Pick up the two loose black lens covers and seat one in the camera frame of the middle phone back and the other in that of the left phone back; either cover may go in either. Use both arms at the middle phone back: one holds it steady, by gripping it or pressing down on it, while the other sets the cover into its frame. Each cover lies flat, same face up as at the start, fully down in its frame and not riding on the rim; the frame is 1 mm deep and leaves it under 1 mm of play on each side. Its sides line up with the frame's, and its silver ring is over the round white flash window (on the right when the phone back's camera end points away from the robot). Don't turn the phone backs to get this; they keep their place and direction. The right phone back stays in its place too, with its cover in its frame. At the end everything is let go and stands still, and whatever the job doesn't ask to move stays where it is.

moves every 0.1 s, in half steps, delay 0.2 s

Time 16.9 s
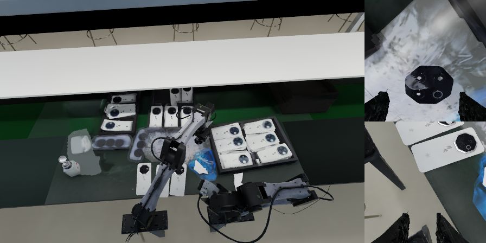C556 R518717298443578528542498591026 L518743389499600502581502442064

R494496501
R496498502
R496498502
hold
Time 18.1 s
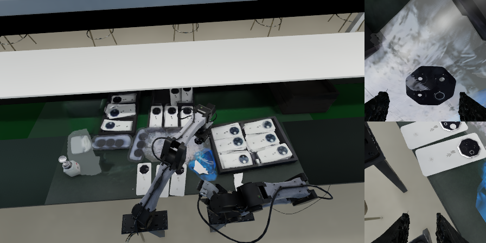C556 R517717297441576527541498591026 L517744389496600503581505441064

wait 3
L504504502500500498500
L511510505504502496500
L514514504504502496500
L514518502504502496500
L514510504504502496500
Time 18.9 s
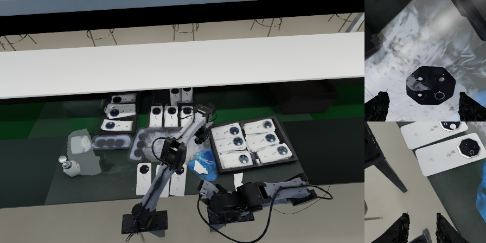C556 R517717297441576527541498591026 L517745389496600503581505441064

L513502508507502495500
L511498509507500495500
L507500507505500494500
L506498503
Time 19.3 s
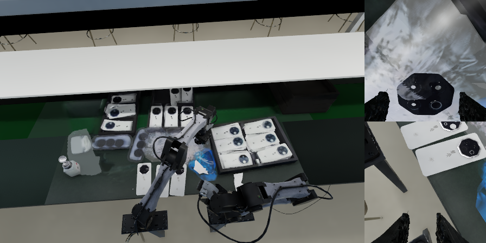C556 R517717297441576527541498591026 L518748389496600502580505440064

L506500503
L504498500
L504498500502500496500
L504498498
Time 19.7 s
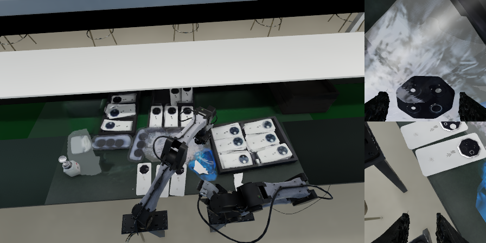C556 R517717297441576527541498591026 L518749389496600502580505440064

hold
hold
hold
hold
hold
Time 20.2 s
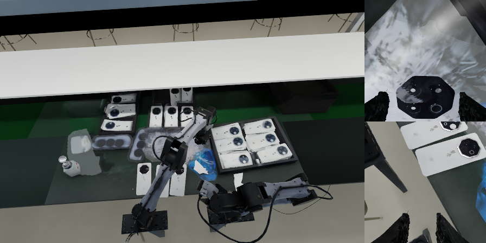C556 R517717298441576528541498591026 L518749389496600503580505440064

hold
hold
hold
hold
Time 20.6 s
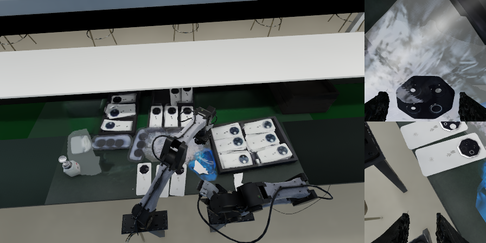C556 R517717298441576528541498591026 L518749389496600503580505440064

L500498500500500500495
L500498500500500500495
L500498500500500500494
L498498500500500500494
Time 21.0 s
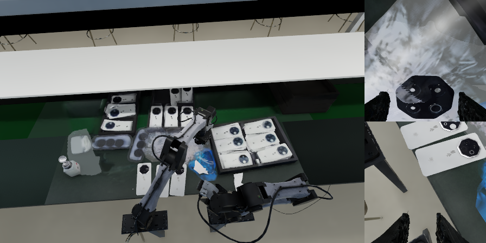C556 R517717298441576528541498591026 L519749388497600503580505440060

L498498502500500500494
L498500502500500500494
L498500502500500500494
L500500500500500500494
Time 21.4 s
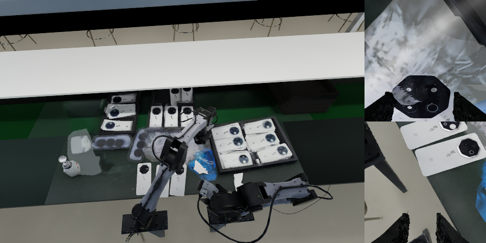C556 R517717298441576528541498591026 L519749388497600503580505440052

L498498502500500500494
L498498502500500500494
L498500500500500500495
L498498500500500500495
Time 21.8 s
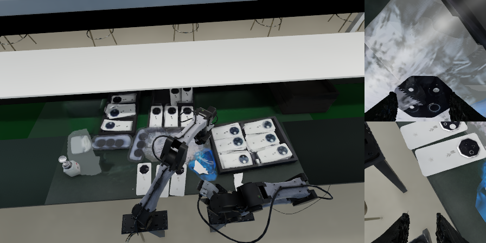C556 R517717298441576528541498591026 L519749388497600503580504440047

L498500500500500500507
L498500500
L500500500
hold
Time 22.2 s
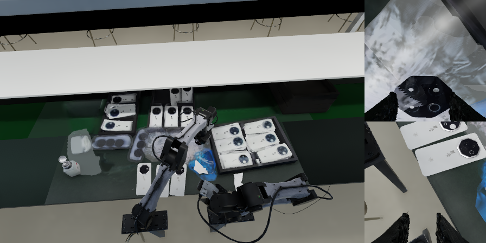C556 R517717298441576528541498591026 L519749388497600503580504440047

R479502506 L498486500
R458502513 L498472500
R422508517 L493446493500492500500
R388512509498484500500 L485420486500486500500
R365520505496478504500 L462416459500470500500
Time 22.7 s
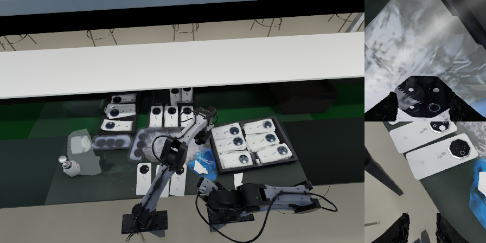C556 R515718303445576535549496587026 L519747388497600503580504440047

R356518506497478510500 L439414435500458498500
R356522510496480516500 L419422418502448496500
R356524514498484518500 L423434433513444491500
R361534514498486520500 L430462444515442490500
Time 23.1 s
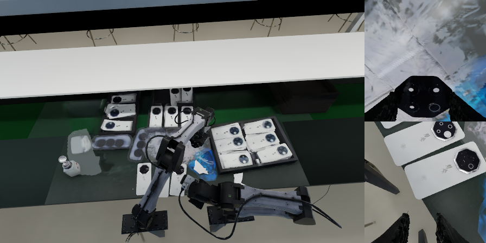C556 R498725306450580532546493589026 L509739375492600496586505450047

R363540515498486520500 L432484442515442490500
R378544512498488520500 L434498444513442489500
R386540511498488522500 L434498444513442489500
R405536505498488520500 L437500451513442489500
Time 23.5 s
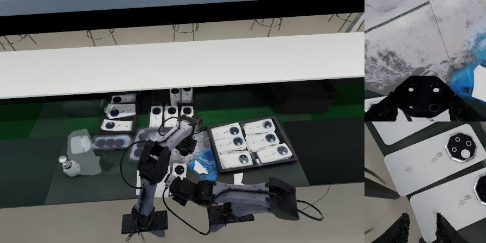C556 R484735310451581531545493589026 L494736362492600496595506470047

R421534503498490518500 L437504453513442489500
R440526497498490516500 L446508462513442491500
R454526495496490514500 L453512470511442491500
R469524490497490512500 L466512484511444491500
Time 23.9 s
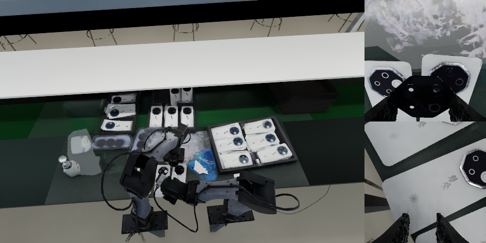C556 R473743313447579532544494589026 L478739346494600496600506499047

R475524489495490507500 L471514491509444493500
R479522488495490506500 L478512498509444493500
R481522488495490506500 L484512502509444493500
R485522486495492506500 L489510507509442493500
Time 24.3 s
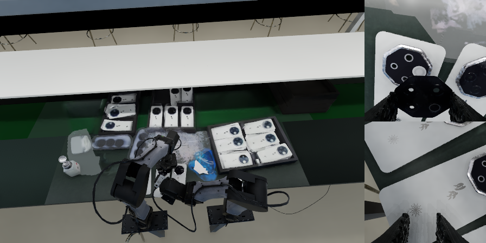C556 R471747314445577532544495590026 L470743340496600496597505524047

R487524486496492504500 L491508509509442495500
R485520486496492504500 L496506514507442495500
R485518486496492504500 L496504514507442495500
R486518484496492504500 L498502514507448495500
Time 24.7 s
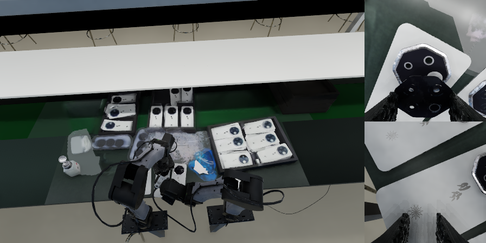C556 R471750314445577532544495590026 L467746338497600496588504547047

R488518485494492503500 L499504512505456494500
R488518485494492501500 L501502512504470496500
R488518485494492501500 L500500514504480496500
R490514485494492501500 L503498512504486496500
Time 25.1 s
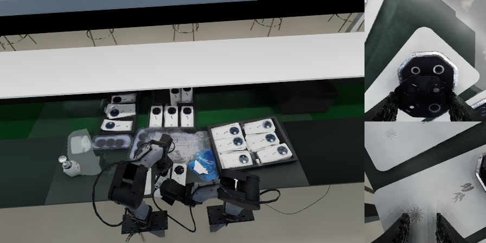C556 R470751314444577532544495590026 L466748337499600497577503563047

R490512485494492501500 L503498510502488496500
R492512483494492501500 L503496508502490498500
R492512483494492501500 L503496508502492498500
R492512483494492501500 L503496508502492498500
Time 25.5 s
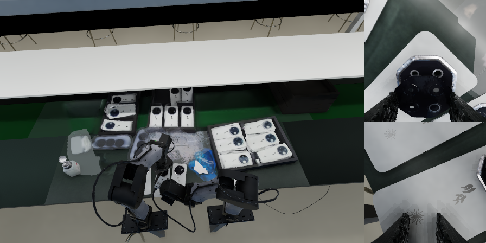C556 R470751314444576532544495590026 L466748338500600497575502566047

R494512485494492499500 L503496508502494498500
R498512486494492499500 L501496508
R501512488496494498500 L501496506
R503512488496494496500 L501496506
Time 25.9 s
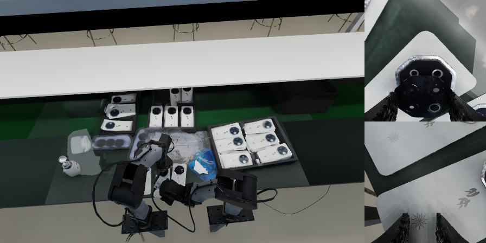C556 R468751314442575531543496590026 L466748338500600498574502568047

R503512488496494496500 L501496506
R505512489496496496500 L501496506
R505512489496496496500 L501496506
R505512491496496496500 L501496506
R505512493496496496500 L501496506
R505512491496496496500 L502498504
R505512491496496496500
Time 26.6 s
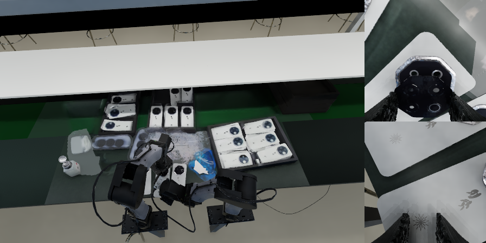C556 R468751314442575531543497590026 L466748338500600498573501568047

R505512491496496496500
R505512491496496496500
R505512491496496496500 L500502502
R505512491496496496500 L500504502
R505512491496496496500 L498506502
R505512491496496496500 L498510502
R507512491496496496500 L496512500
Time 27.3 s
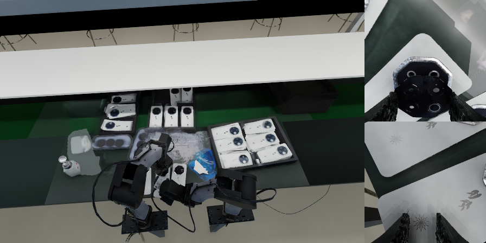C556 R468751314441575531543497590026 L466748339500600499573500568047

R505512491496496496500 L496514498
R505512491496496496500 L494514495
R505512489496496496500 L495516493
R505512491496496496500 L495518491
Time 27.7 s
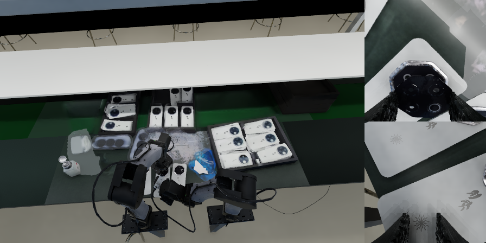C556 R468751314441575531543497590026 L466748340501600501573499569047

R507512491496496496500 L495518489494502501500
R507512491496496496500 L495520489494502501500
R507512491496496496500 L495520487494504501500
R505512489497496494500 L496520485494504501500
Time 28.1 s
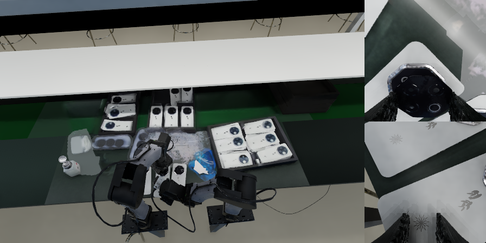C556 R468751314441575531543497590026 L466748341501600502572498569047

R507512491497496494500 L496520483492504503500
R507512491497496494500 L494520483492504503500
R507512493497496494500 L494518483492502503500
R507512493497496494500 L496514485494502501500
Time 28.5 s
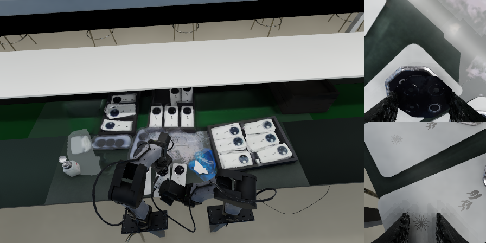C556 R468751314441575531543497590026 L466749341501600501572498569047

R507512491497496494500 L497508490
R507512491497496494500 L497504494
R507512491497496494500
R507510493497496494500
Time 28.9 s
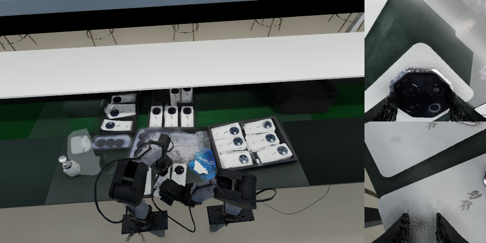C556 R468751314441575531543497590026 L465750340501600499573500568047

R507512491497496494500
R507512491497496494500
R507510491497496494500
R507512493497496494500 L500502498
R507512493497496494500
R507512491497496494500 L500504498
R507512491497496494500
R507512491495496493500
